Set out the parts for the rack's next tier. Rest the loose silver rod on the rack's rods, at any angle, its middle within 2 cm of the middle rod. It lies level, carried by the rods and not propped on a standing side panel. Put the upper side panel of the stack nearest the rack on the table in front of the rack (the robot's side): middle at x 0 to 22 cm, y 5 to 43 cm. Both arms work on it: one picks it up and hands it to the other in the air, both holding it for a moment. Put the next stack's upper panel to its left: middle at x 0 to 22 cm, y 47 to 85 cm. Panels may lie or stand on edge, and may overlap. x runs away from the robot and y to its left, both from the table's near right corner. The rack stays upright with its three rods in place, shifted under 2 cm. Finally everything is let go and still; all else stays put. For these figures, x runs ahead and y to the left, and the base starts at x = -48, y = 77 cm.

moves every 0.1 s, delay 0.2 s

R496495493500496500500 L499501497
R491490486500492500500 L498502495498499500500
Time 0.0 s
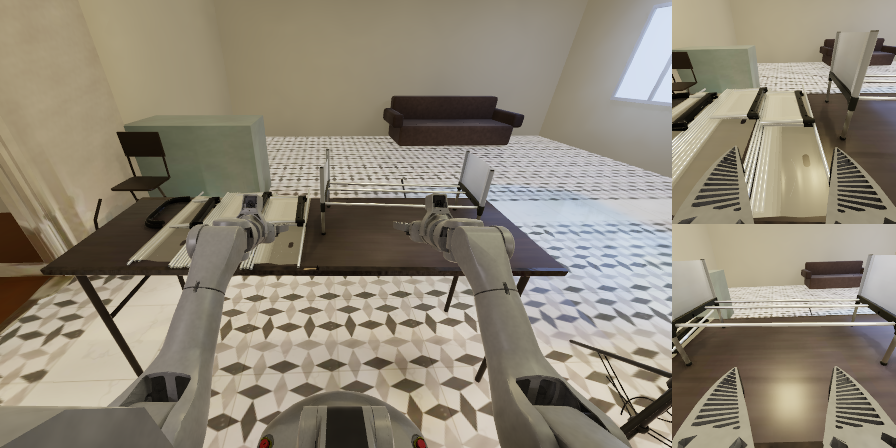C530 R564613440501544590600502498119e553593283 L445615440497545589600503502119e437592284 E500530

R485486474500487500492 L497504492497499499490
R481482465499483499492 L497504491497499499490
R479478458499480498487 L497505489496499499486
R479475455500478498491 L497508486495499499491
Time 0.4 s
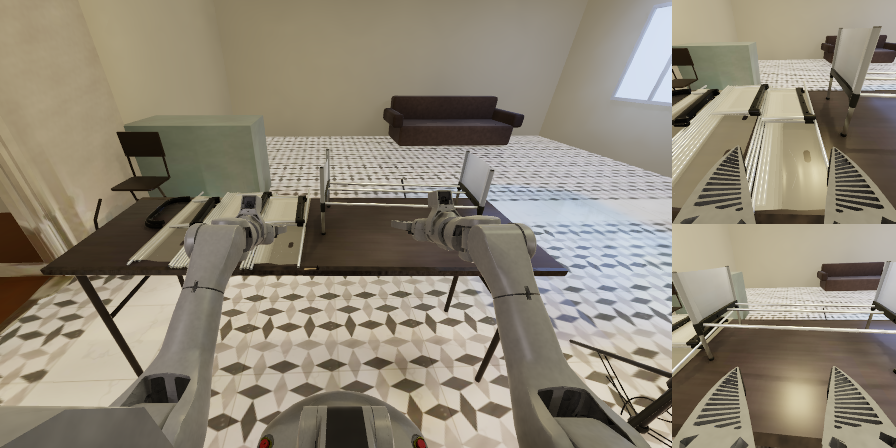C530 R559607433488543590599502512113e559595280 L444615438496547588600503503111e437593284 E500530

R479474453500477498487 L495508484494498499484
R479474453499477498492 L495509483494498499489
R479474453499477498488 L495508484494498499486
R479473454500477498492 L495507485494498499491
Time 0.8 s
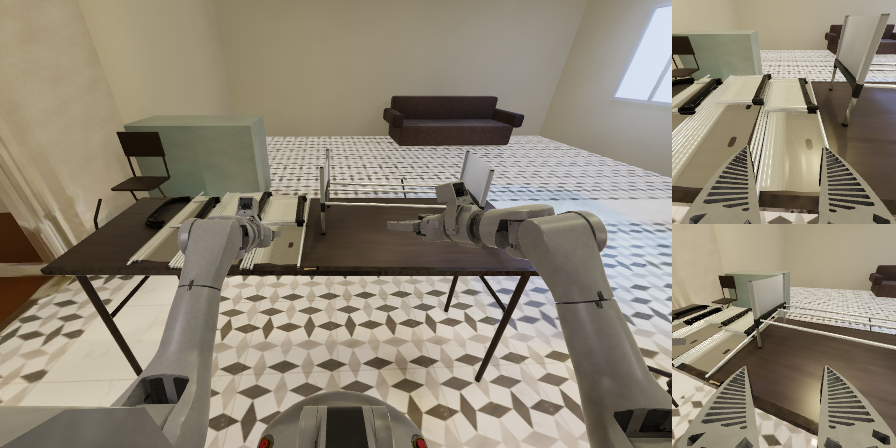C530 R548595415460543581590501544094e578595276 L443618433495553585600502504089e438593283 E500530

R478473454500477498487 L496505487495498499488
R478470455500477499492 L497503490497499499493
R478467457501477499488 L497503491497499499492
R478467458501477499492e535472509 L497504491497499499495
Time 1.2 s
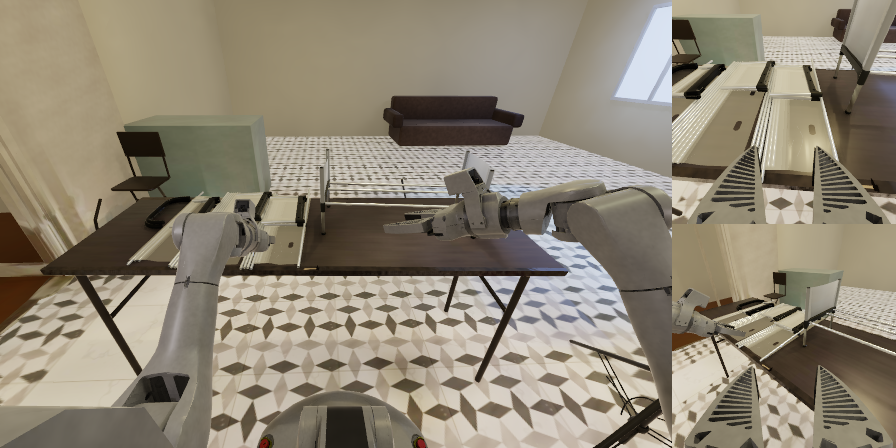C530 R537585395435545562570502572077e595589276 L441621427494559581600501507071e438593284 E500530

R478467458501477499487e532469510 L498503492497499499492
R480468458502478498492 L498503492497499499495
R482471464502480498491 L497502493497499499492
R483475469501483499495 L497502493498499500495
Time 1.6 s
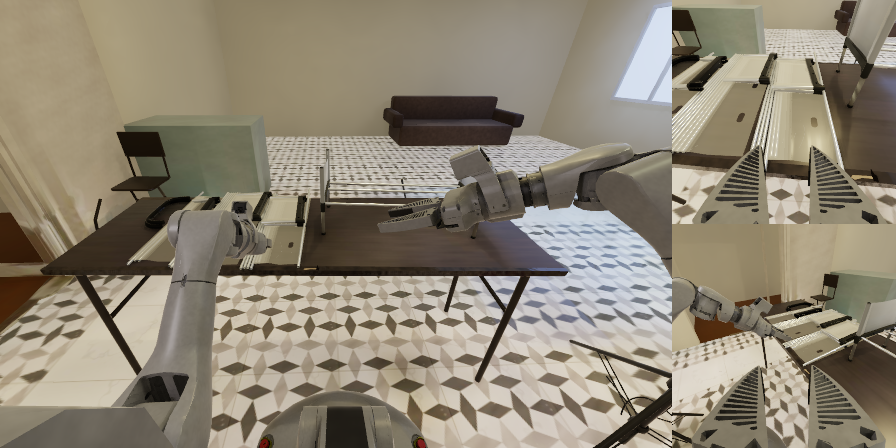C530 R526573376419545537542502591060e607579280 L440623424494562578600501508060e438593284 E500530

R489480479501488500494e517475507 L498501495498499500495
R492485486501492500500e518477502 L499502495
R501492498502498499500 L499502496
R501495501 L499502497
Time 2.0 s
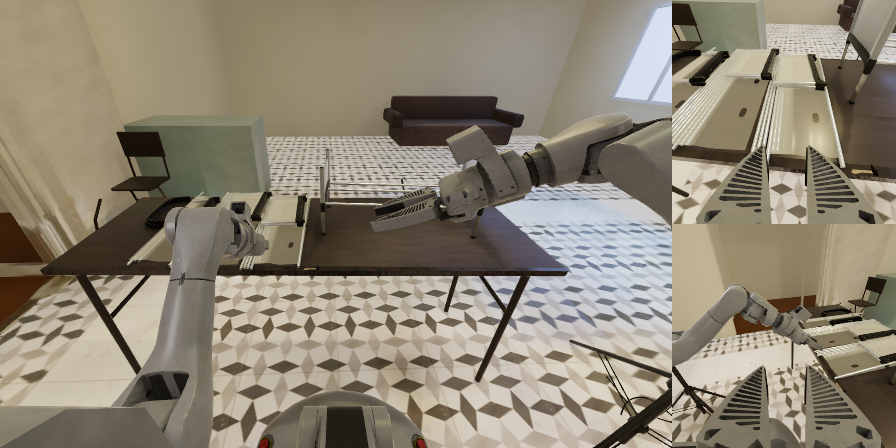C530 R519565364413545518521502598051e612571284 L439623422493564576600500509051e439593284 E500530

R500497500 L499502498
R499498499 L500502498
L500501498
L500501498
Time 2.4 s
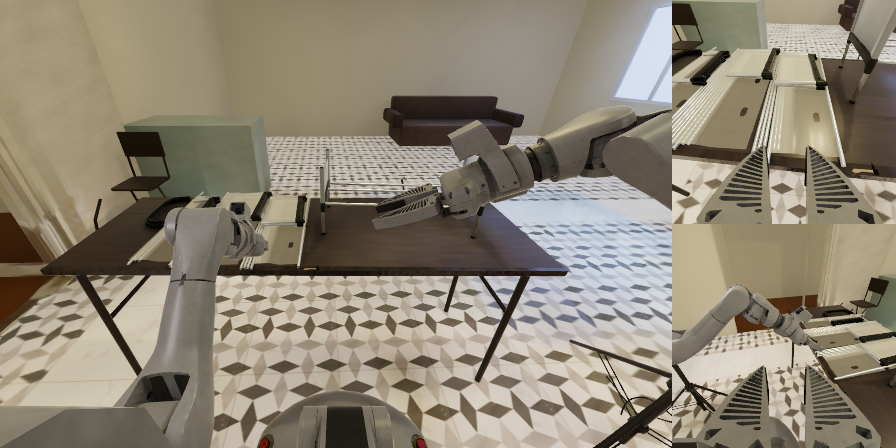C530 R520564364413546518520500598050e615568284 L439623421493564576600501509050e439593284 E500530

L500501498
L501501498
L502501499e494499499
L503500500e490499499
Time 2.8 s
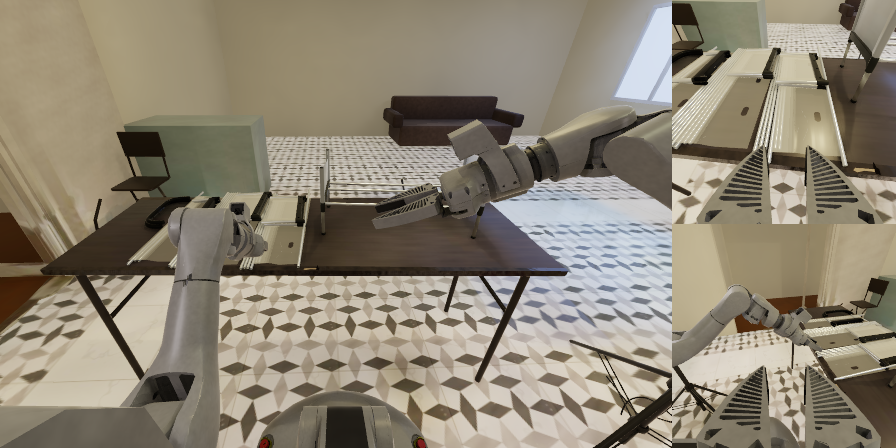C530 R520563363413545518520500598050e615568284 L438623421492564576600501509050e441593284 E500530

Le489499499
Le490499499
B505499500
B510498499
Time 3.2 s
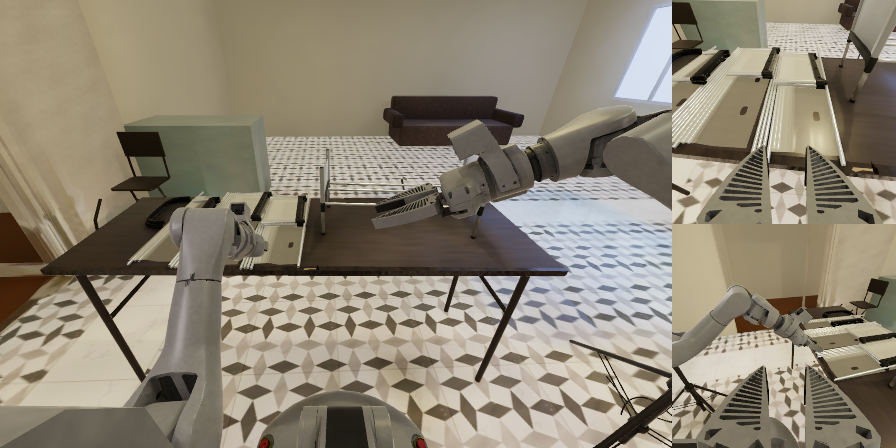C530 R520563363413545518520500598050e615568284 L439624421493564576600500509050e442593284 E500530

B515498499
Le495500499 B519497499
Le493500498 B521496500
Le492500498 B521496500
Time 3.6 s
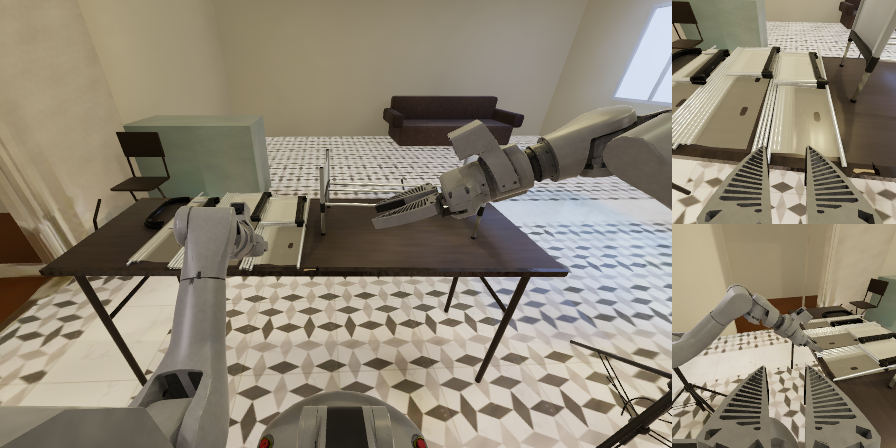C530 R520563364413545518520500598050e615568284 L439624422493565576600501509050e444593285 E500530

Le492500498 B522495499
Le492500497 B522495499
Le491500497 B522495499
Le491501497 B522495499
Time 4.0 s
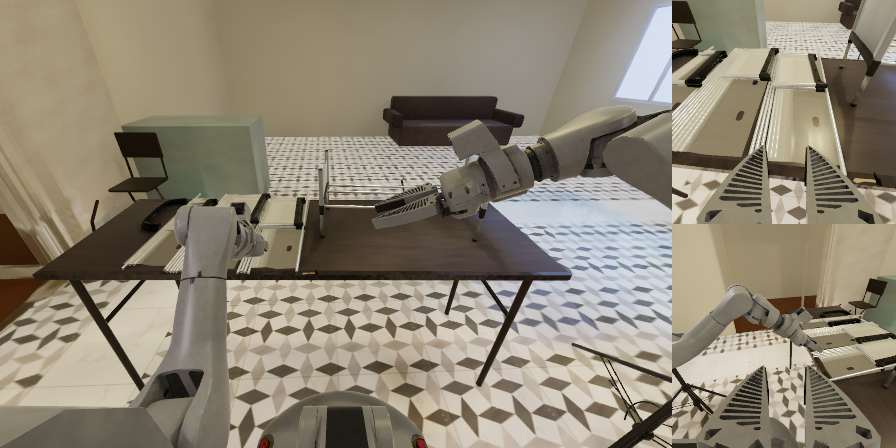C531 R517565363413545520522500598050e611569281 L438625422494565576600500507050e440594286 E500530

Le491501497 B522495499
Le491501497 B522496499
Le491501497 B522496499
Le491501497 B522496500
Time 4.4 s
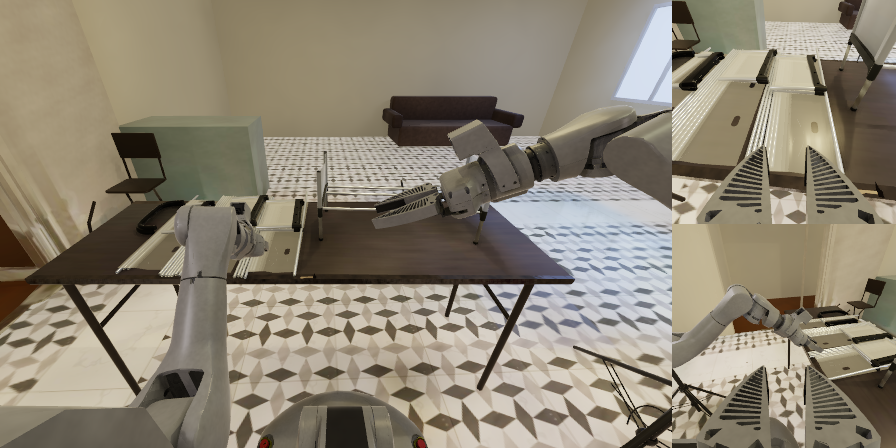C531 R517562364412545517519500598050e613567286 L437623422492565576600500510050e443592285 E500530

Le491501497 B522495500
Le491501497 B522495499
Le491501497 B522495499
Le491501497 B522495499
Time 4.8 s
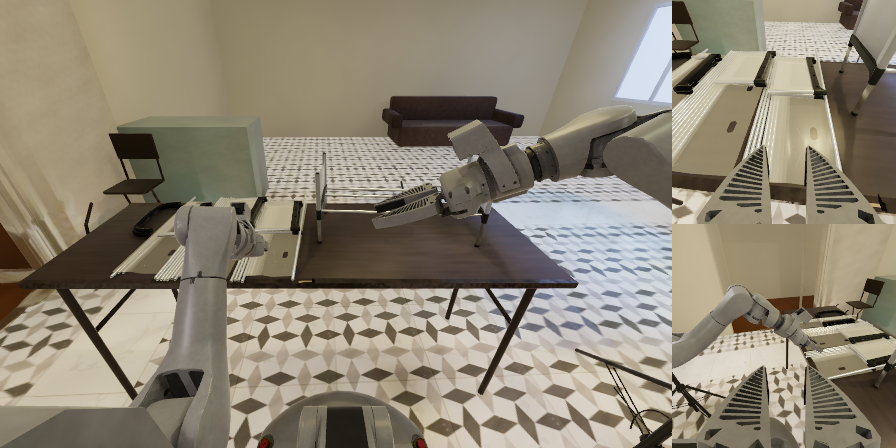C531 R518563363413545520522500598050e611568282 L439623423494565576600500507050e441593286 E500530

Le491501497 B522495499
Le491501497 B522496499
Le491501497 B522496499
Le491501497 B522496499
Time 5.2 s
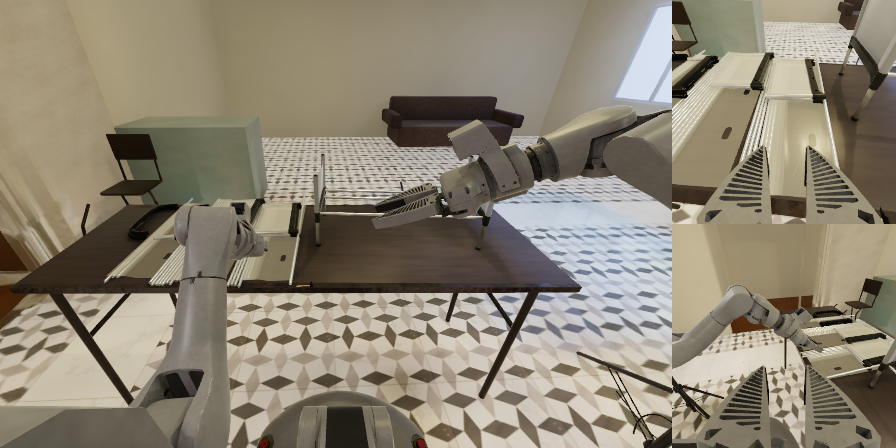C530 R520562364412545517519500598050e616567285 L439622420492565576599500510050e446592284 E500530

Le491501497 B522495500
Le491501497 B522495499
Le491501497 B522495499
Le491501497 B522495499
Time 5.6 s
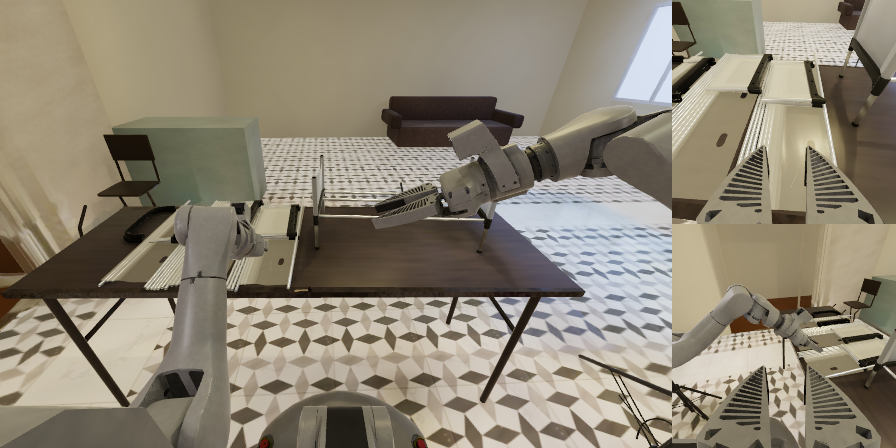C530 R518562365412545517519500598050e614567286 L437623422492565576600500510050e444592286 E500530

Le491501497 B522495500
Le491501497 B522496499
Le491501497 B522496499
Le491501497 B522496499
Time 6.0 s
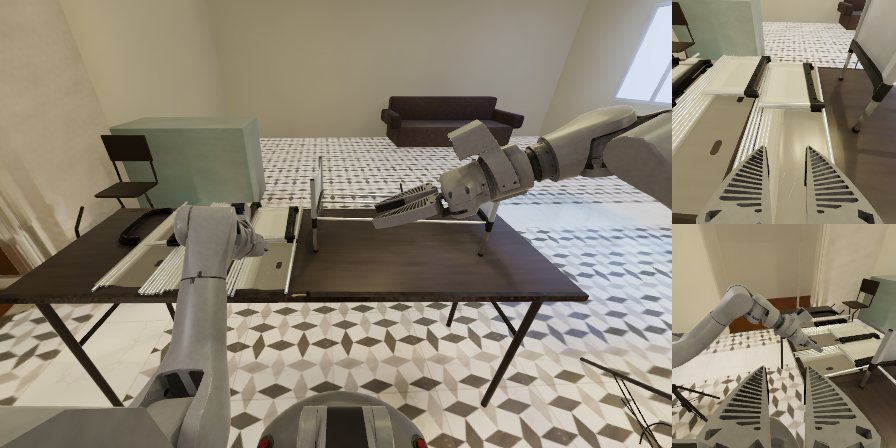C530 R520564365413545518520500598050e615568285 L439624422493565576600500509050e444593286 E500530

Le491501497 B522495499
Le491501497 B522495499
Le491501497 B522495499
Le491501497 B522495500
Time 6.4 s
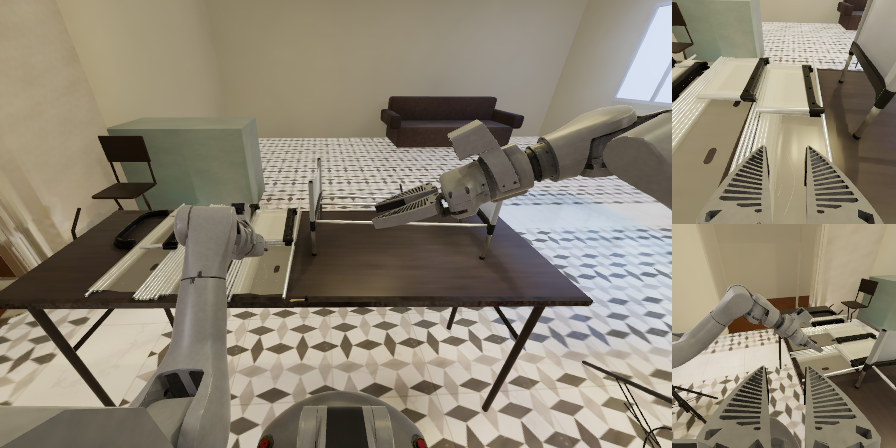C530 R521562365412545517519500598050e617567286 L440622422492565576600500510050e447592285 E500530

Le491501497 B522495500
Le491501497 B522496499
Le491501497 B522496499
Le491501497 B522496499
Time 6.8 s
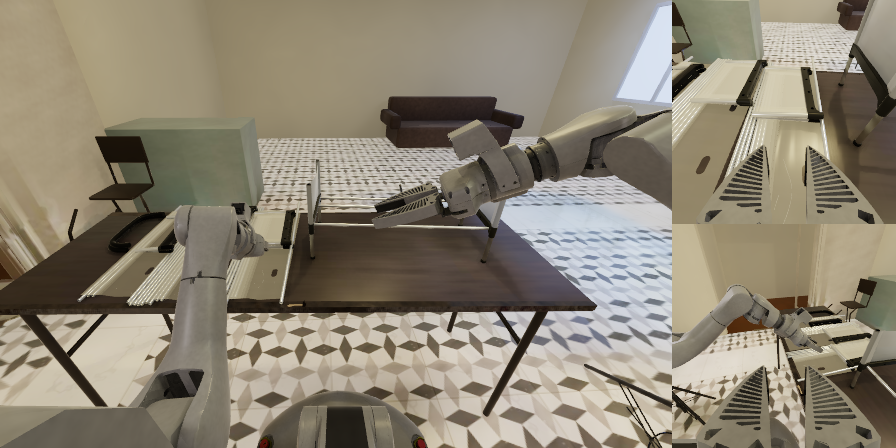C530 R519561364413545518520500598050e614566284 L438621422493565576600500509050e443591285 E500530

Le491501497 B522495499
Le491501497 B522495499
Le491501497 B522495499
Le491501497 B522495500
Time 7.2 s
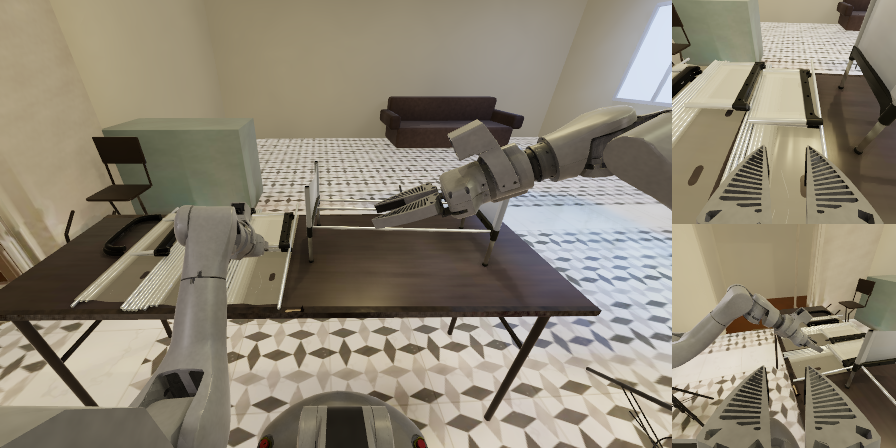C530 R521563364413545517519500598050e616568285 L440623421493565576600500509050e446593285 E500530

Le491501497 B522495500
Le491501497 B522496499
Le491501497 B522496499
Le491501497 B522496499
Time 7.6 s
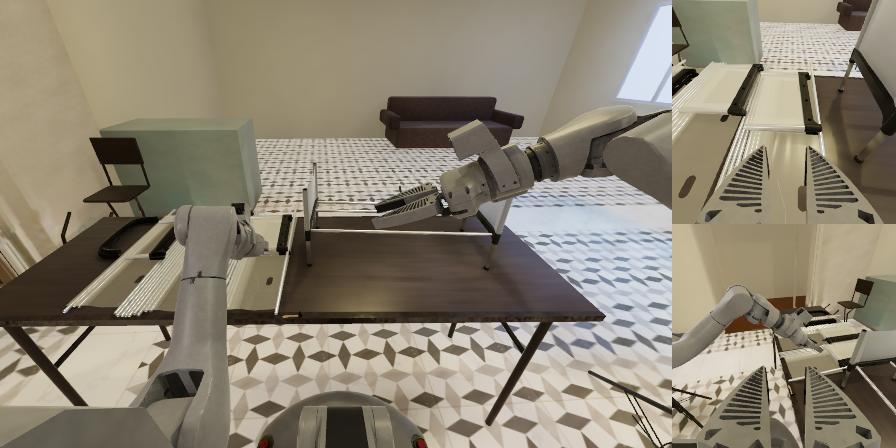C530 R521563365413545518520500598050e616567285 L441623423493565576600500509050e445592286 E500530

Le491501497 B522495499
Le491501497 B522495499
Le491501497 B522495499
Le491501497 B522495499
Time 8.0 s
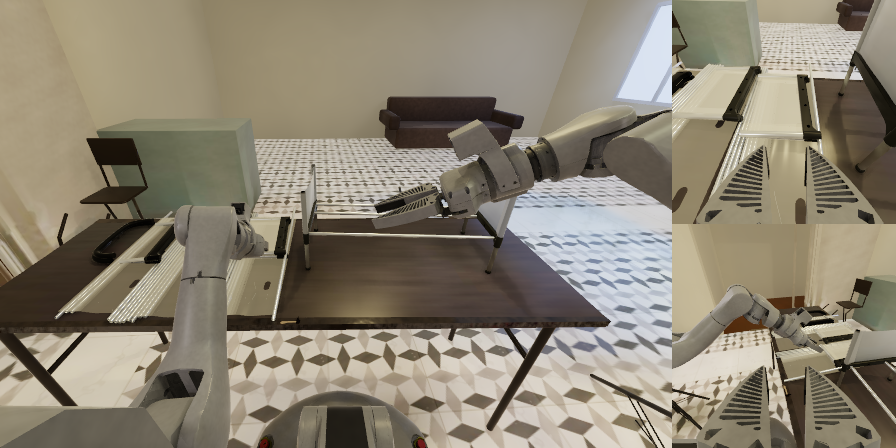C530 R521561363413545518520500598050e616566283 L441621421493565576600500509050e445591284 E500530

Le491501497 B522495500
Le491501497 B522496500
Le491501497 B522496499
Le491501497 B522496499
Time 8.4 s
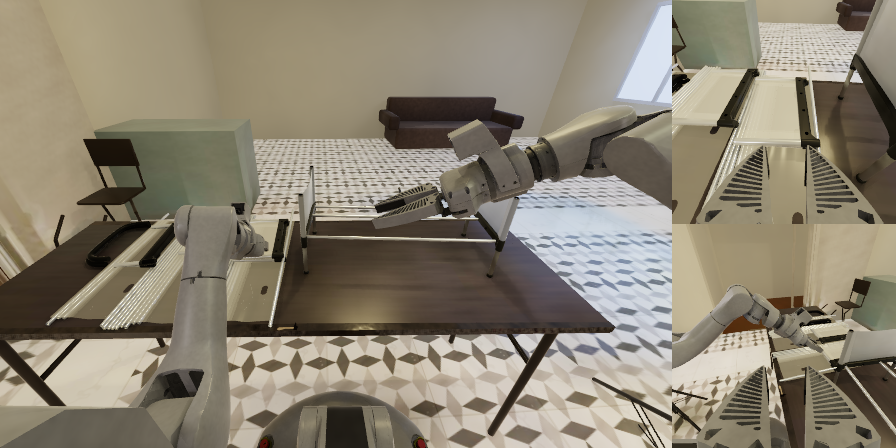C530 R517559366413545517519500598050e612564287 L436619424493565576600500509050e442589287 E500530

Le491501497 B522495499
Le491501497 B522495499
Le491501497 B522495499
Le491501497 B522495499
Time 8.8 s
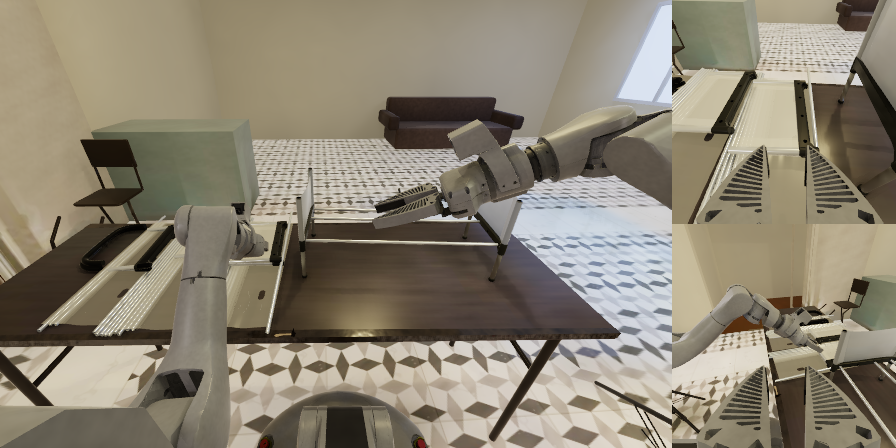C529 R517560367413545519521500598050e611565286 L437621425494565576600500508050e440590289 E500530

Le491501497 B522496500
Le491501497 B522496500
Le491501497 B522496499
Le491501497 B522495499
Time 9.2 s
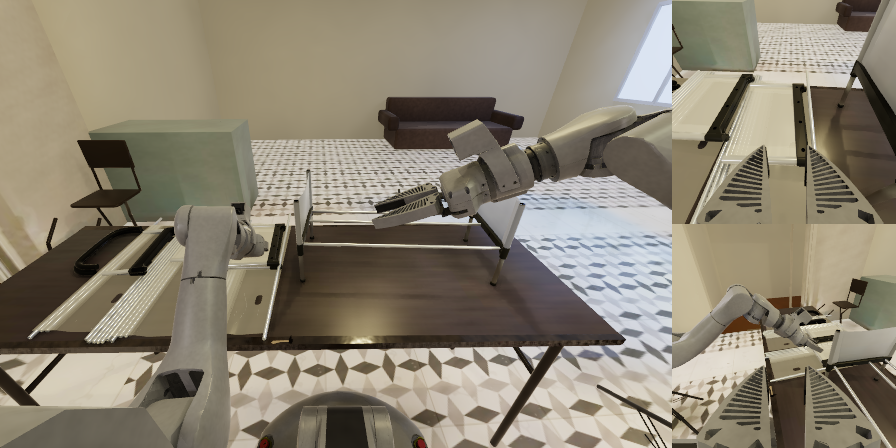C530 R518564363413545519521500598050e612569282 L438624422494565576600500508050e441594285 E500530

Le491501497 B522495499
Le491501497 B522495499
Le491501497 B522495499
Le491501497 B522495499
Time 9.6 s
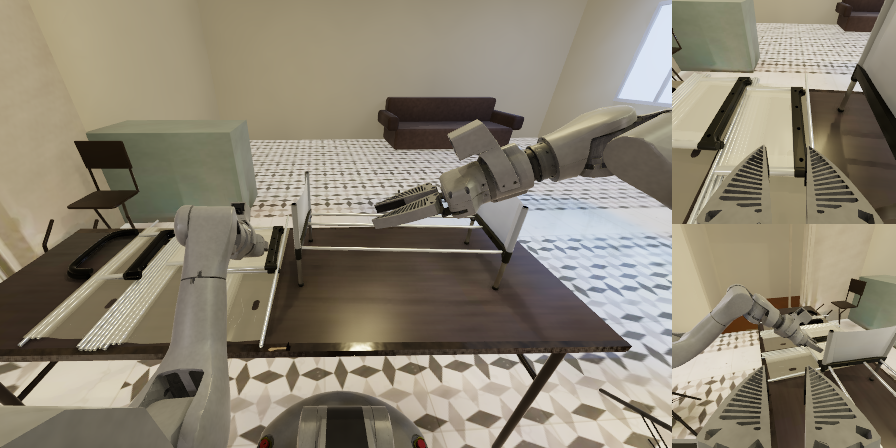C530 R518558365412545517519500598050e613563286 L437618422492565576600500510050e443588285 E500530

Le491501497 B522496500
Le491501497 B522496500
Le491501497 B522496499
Le491501497 B522495499
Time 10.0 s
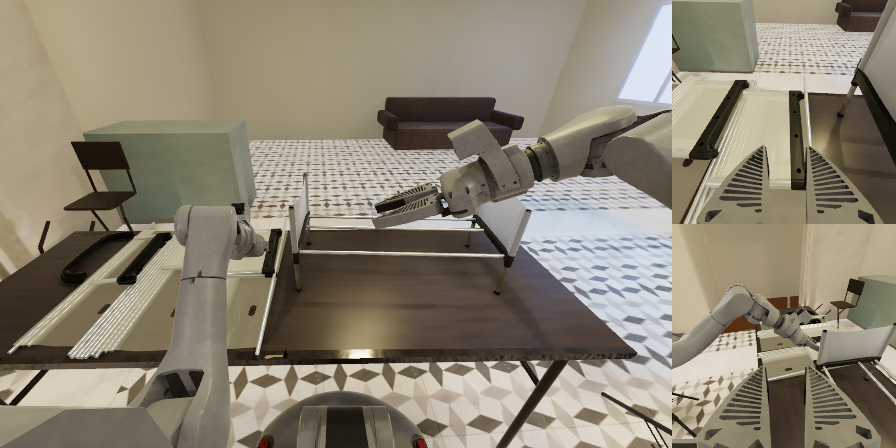C530 R520560367413545518520500598050e615565287 L440621424493565576600500509050e445590288 E500530

Le491501497 B522495499
Le491501497 B522495499
Le491501497 B522495499
Le491501497 B522495499
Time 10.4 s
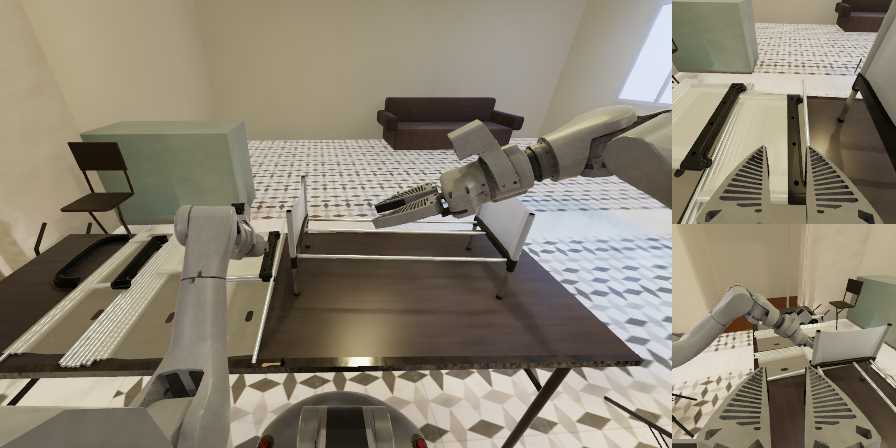C530 R519563365412545517519500598050e615567286 L439623422492565576600500510050e444592286 E500530

Le491501497 B522496499
Le491501497 B517496500
Le491501497 B512497500
Le491501497 B508498500
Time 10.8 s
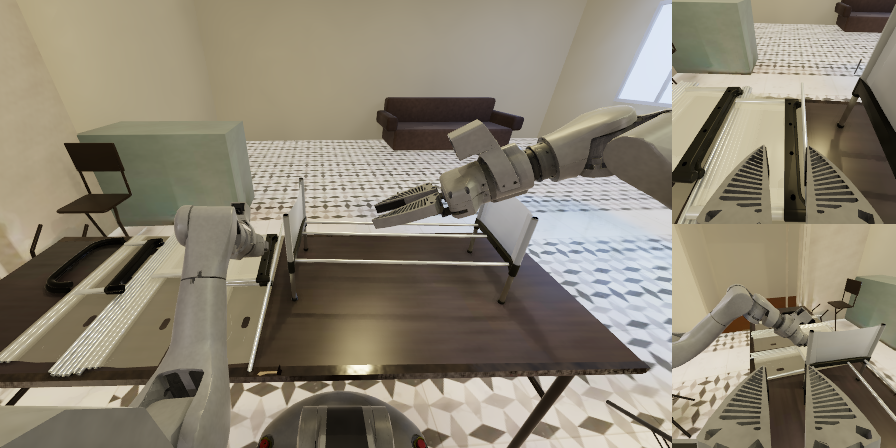C531 R516564367412545517519500598050e612568288 L435624424492565576600500510050e441593288 E500530

Le491501497
Le491501497
Le491501497
Le491501497
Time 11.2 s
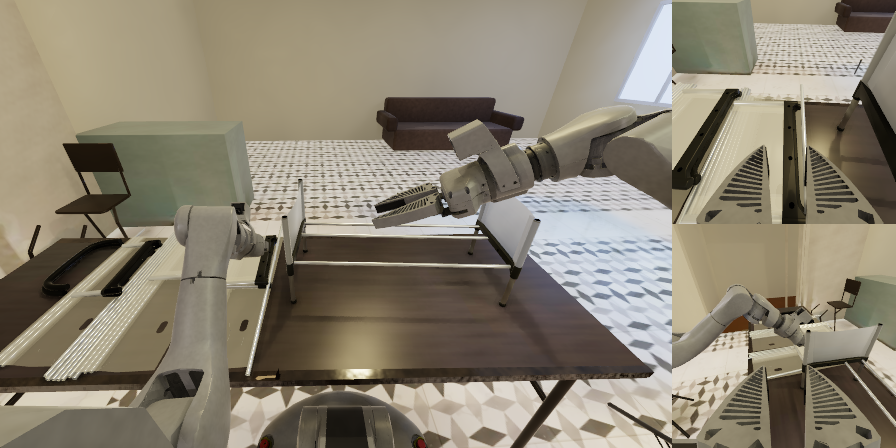C530 R523565360413545517519500598050e619569281 L443625417492565576600500510050e448594281 E500530

Le491501497
L500506504499500500500
L501512508497500500500
L502518515494500499488
L502522519493500499488
L502519518495500500492
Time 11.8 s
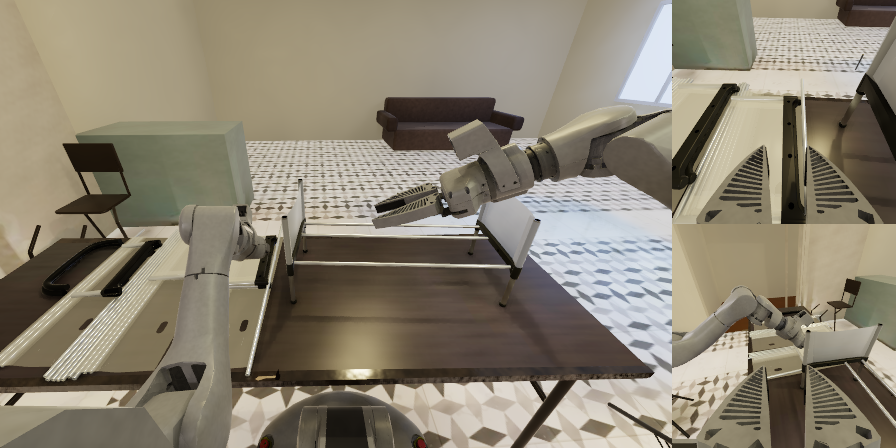C530 R523565360413545517519500598050e619569281 L443630419493568573600500510047e448593283 E500530

L503517515496500500500
L502514509
L501510505
L500508502
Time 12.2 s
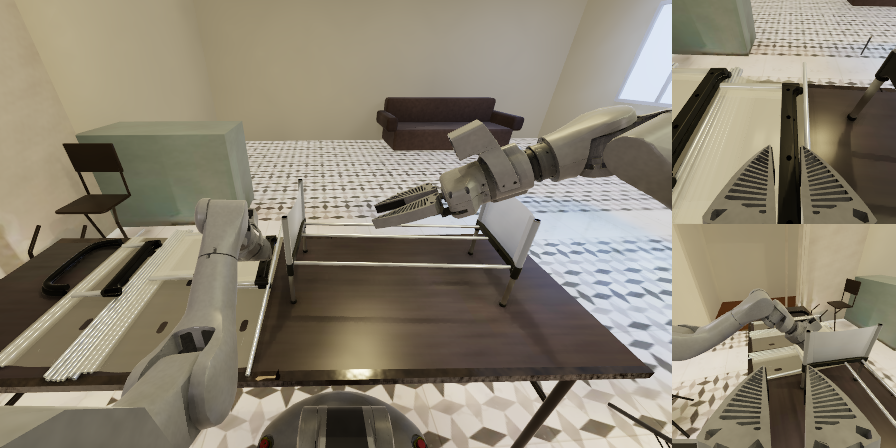C530 R523565360413545517519500598050e619569281 L443639424493574567600501510035e449588291 E500530

L500509500
L500506500
L500503500
L501502500500500500466
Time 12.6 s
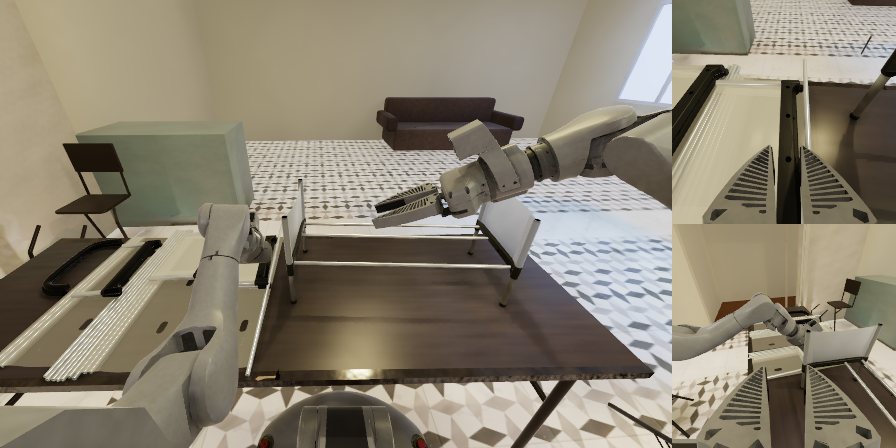C530 R523565360413545517519500598050e619569281 L443642425493574567600501510035e449588291 E500530

L501501499500500500466
L500501499500500500477
L500501499500500500477
L500501499500500500477
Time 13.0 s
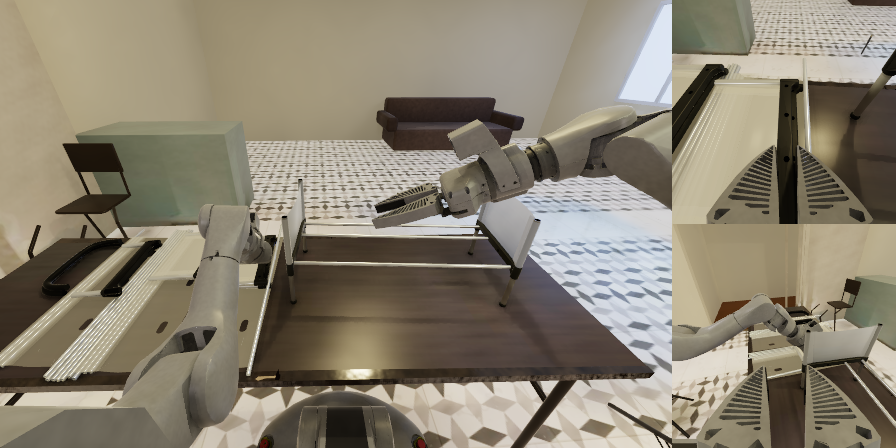C530 R523565360413545517519500598050e619569281 L443642425493574567600501510024e449588291 E500530

hold
hold
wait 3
L500492499
R499500500 L500482498
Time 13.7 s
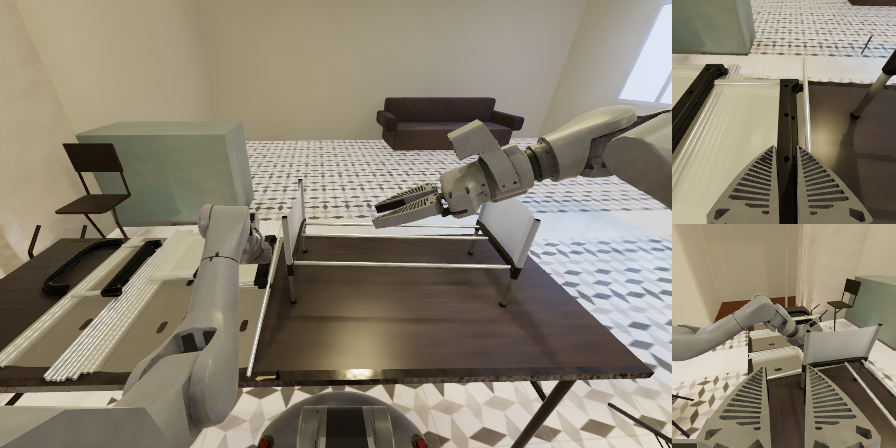C530 R523565360413545517519500598050e619569281 L443642425493574567600501510024e449588291 E500530

R498499500 L499475500
R498499500e510488497 L498473502
R498499500e512486496 L497475502
R502498503 L497477502501501500490
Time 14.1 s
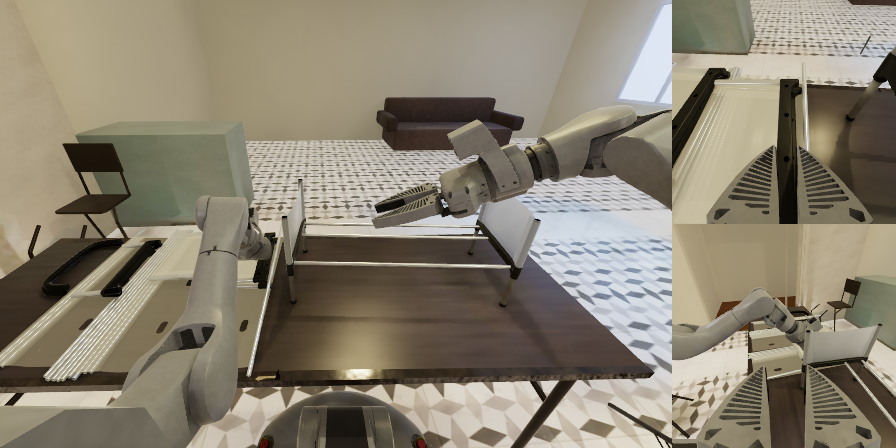C530 R523565360412545517519500598050e619569281 L444637424493574566600500510024e449587292 E500530

R499498501 L506477503501503498490
R497498500 L504477504
R497498499e505492500 L502475505501503499490
R496498499e506491499 L501472504501504499490
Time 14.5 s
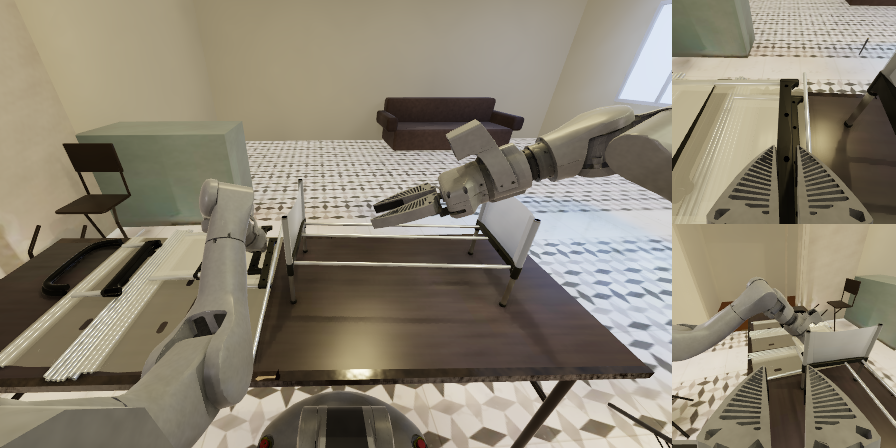C530 R523565360413545517519500598050e622566280 L441629424494574567600501508024e453585295 E500530

R499498501 L498468505501505499490
R498497501 L498466507501507499490
R496497500 L493462509502509499490
R496497499 L489460510502511500490
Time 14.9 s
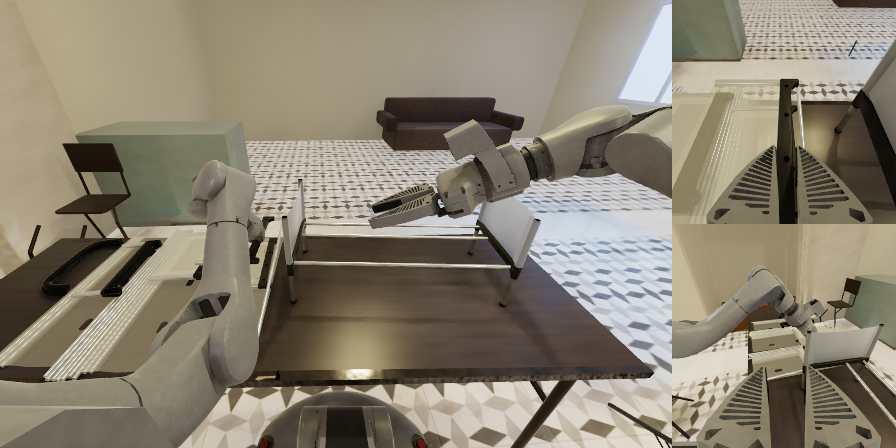C530 R522565360413545517519500598050e623564279 L442619424499574567600500501024e453581299 E500530

R496498499500499500495e503494501 L483457511502511501490
R496498499500499500495e503493501 L481454511502512500490
R498496502 L484457511502511500490
R496497501 L484461510502510501490
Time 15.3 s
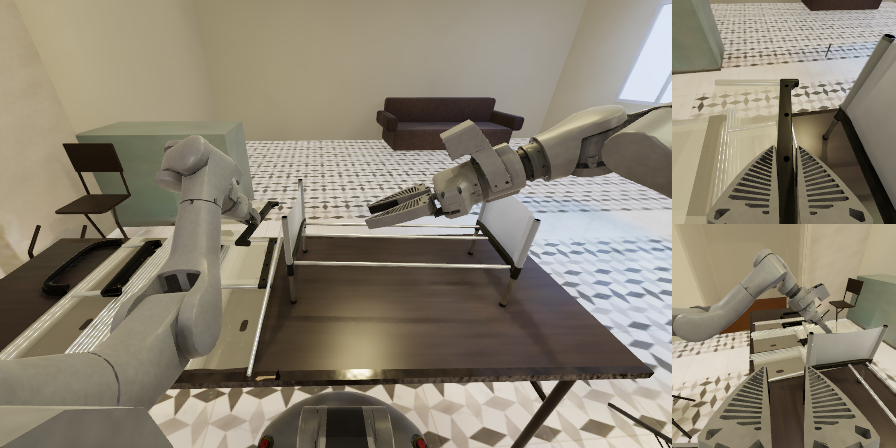C530 R520564360412545516519500598046e624563280 L440605428512573567599498484024e439573304 E500530

R495497500 L482462509502509501490
R495497499 L479459509502509501490
R496498499 L483456509502512501490
R496498499 L483453508502513501490
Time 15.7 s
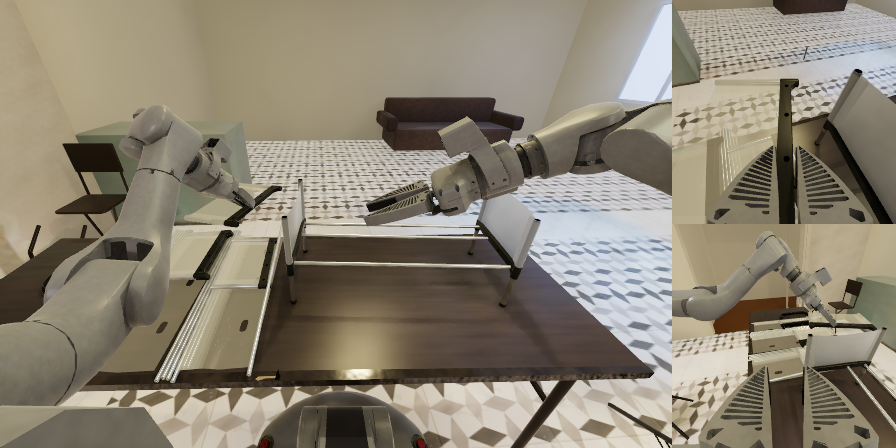C530 R519564360412545517519499598045e624563281 L438592431524572565595497468024e423559307 E500530

R495499499 L486455503502513502490
R495498499 L490458499502513502490
R496498499499500500495e502496501 L495464493502514502490
R496498499500500500495e502496500 L499467489502514503490
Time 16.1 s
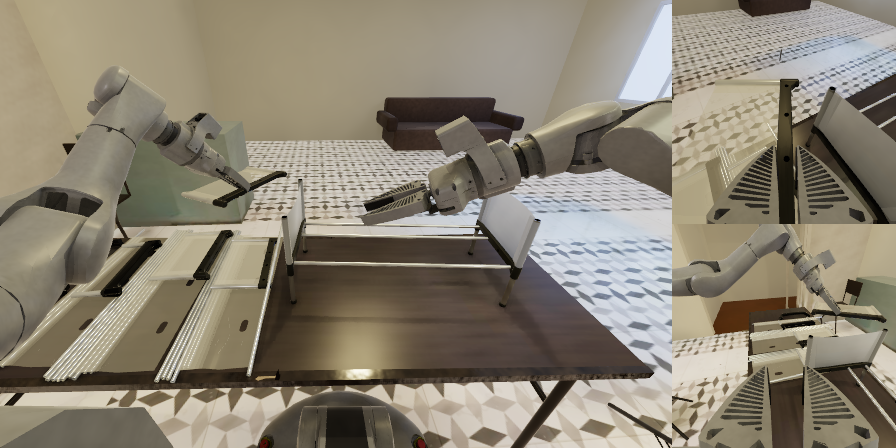C530 R518563360412545517519499598045e623563281 L437578432537572558586497449024e412540307 E500530

R498498501 L507473481501515504490
R497497499 L514476475501516505490
R497497499 L522481466501518506490
R497497499 L529485459501520506490
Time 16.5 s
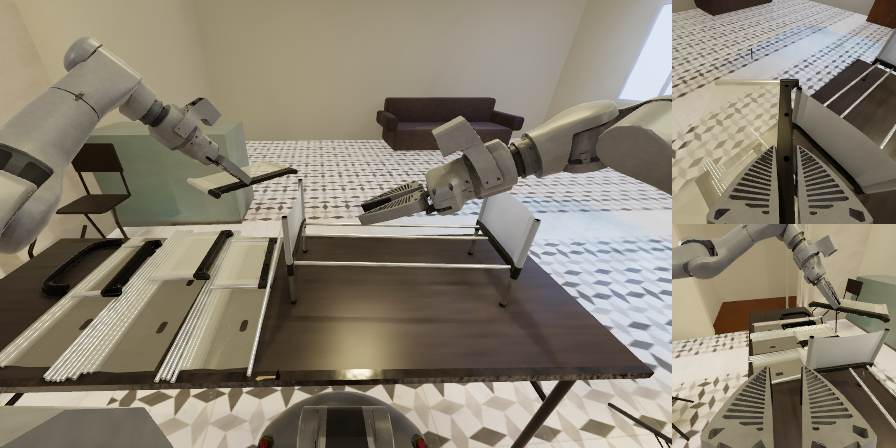C530 R517563360413546517519500598040e623562282 L442571424547574547571499430024e405524304 E500530

R497498500 L531487456501521506490
R497498499 L532487457501521507490
R497499499 L534486457501521507490
R497499499 L536484458501521506490
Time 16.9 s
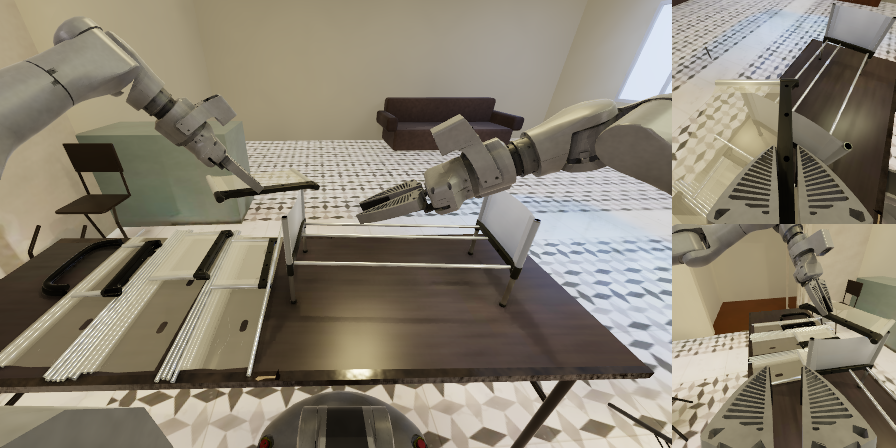C530 R516563360413545517519499598040e623562282 L456571406553580530548502412024e401514299 E500530

R497499499 L536484458501521506490
R498499499 L538483458501522506490
R498499499 L539483459502522506490
R498499499 L540482459502523506490
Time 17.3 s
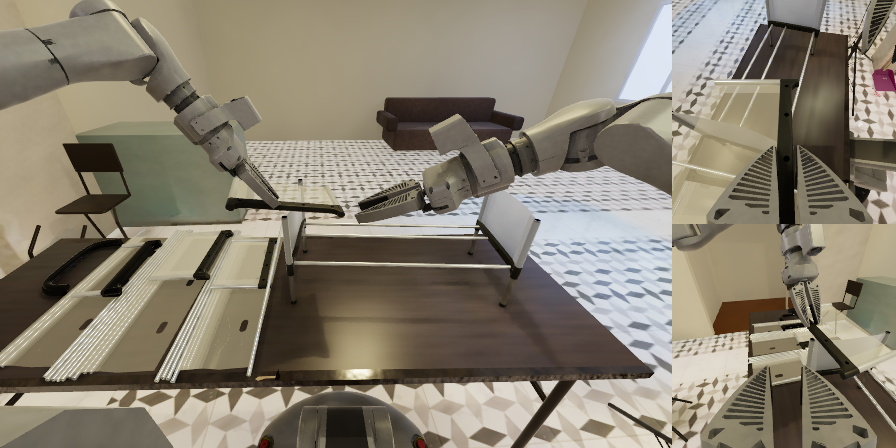C530 R515563360413545517519499598040e623562282 L471571386552585511519501402024e402501297 E500530

R498499499 L536487462501520505490e520464500
R498499499 L531485470502517504490
R498499499 L522489480502512503490
R498499500 L515494485501509503490
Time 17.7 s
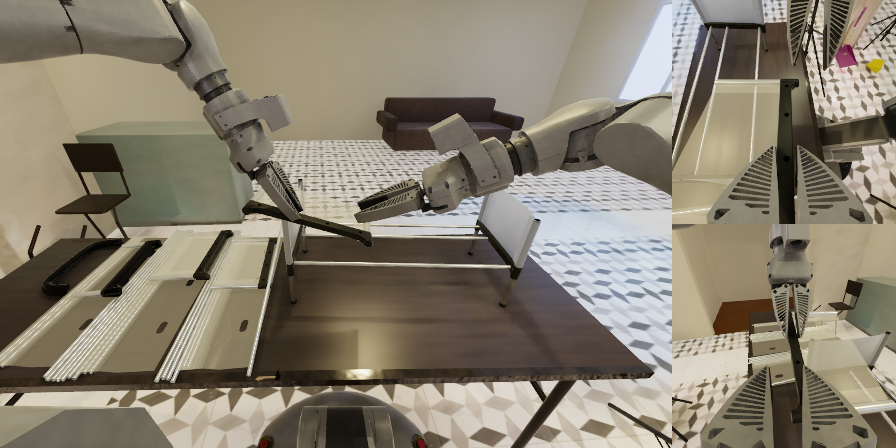C530 R515562360413545517519499598040e623562283 L486569369546589495491499400024e408489297 E500530

L508496492501505502490
L504495498
L501497500
L500497500
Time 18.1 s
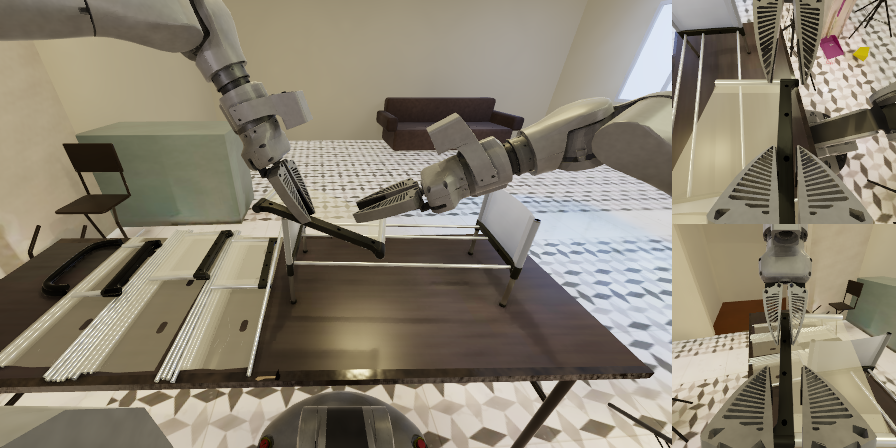C530 R514562360412545517519499598040e622562283 L491568364543590491481500402024e412484298 E500530

L500497500
L500497500
L500498500
L500498500
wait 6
R492503501
R484505503499501500500
R476507504
R472508505
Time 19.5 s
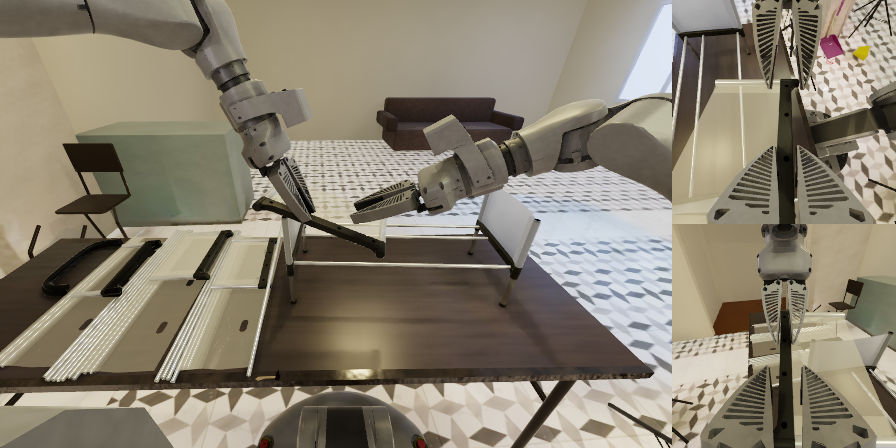C530 R512563360413546517519500598040e621563284 L491567364543590492480500402024e412483298 E500530

R479511505
R488513504
R494512503
R496511501
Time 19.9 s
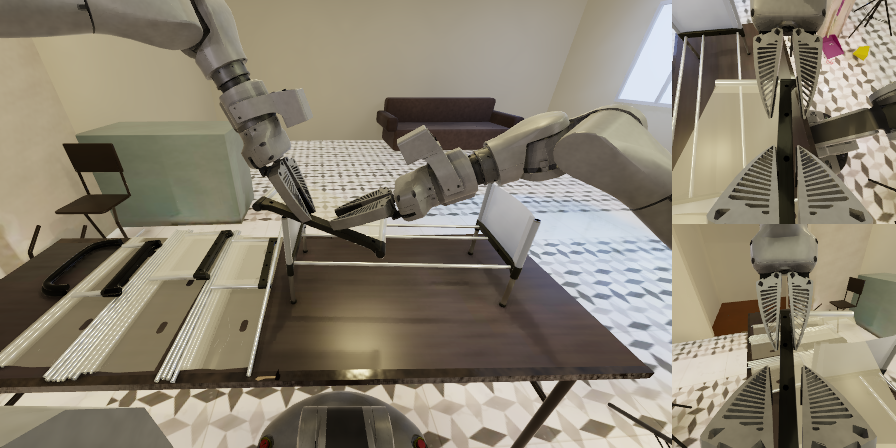C530 R503568362413546517519501598040e616566288 L491567364543590492480500402024e412483298 E500530

R499507501
R500503501
R501502501501501500460
R501502501501501500460
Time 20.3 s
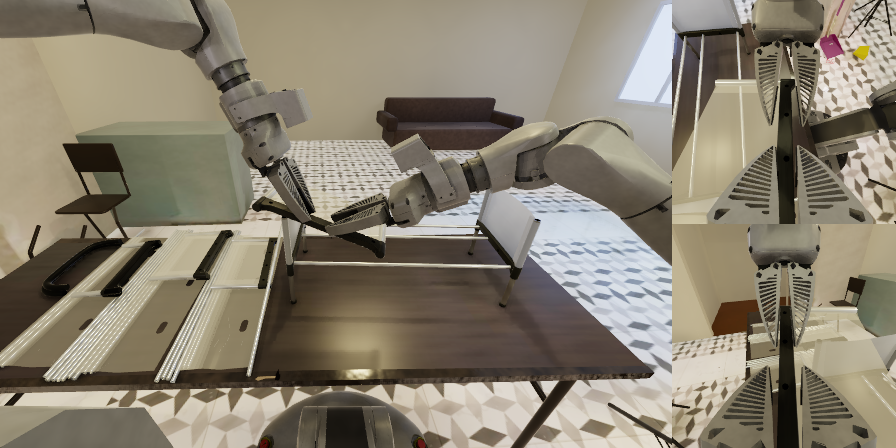C530 R502571362412545517519501598040e616568287 L491567364543590492480500402024e412483298 E500530

R501502501500500500477
R501501501500500500477
R501501501500500500477
hold
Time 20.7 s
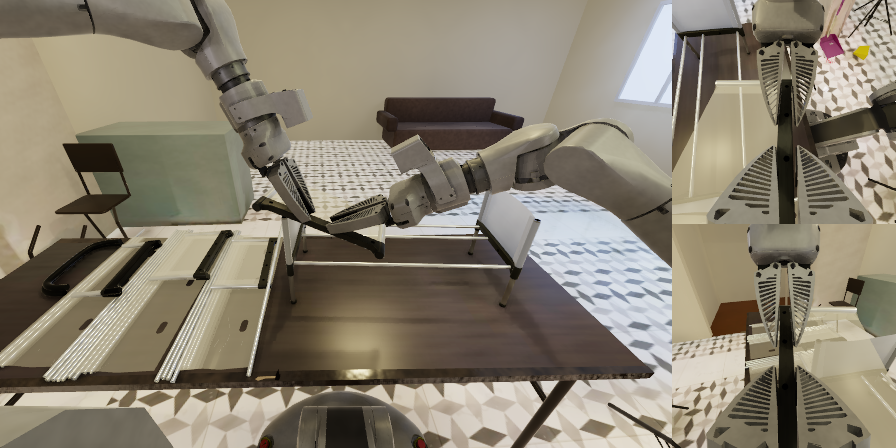C530 R502571362412545517520501598024e616568287 L491567364542590492480500402024e412483298 E500530

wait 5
L500499500500500500521
L500499499500500500521
L500500499500500500519
hold
hold
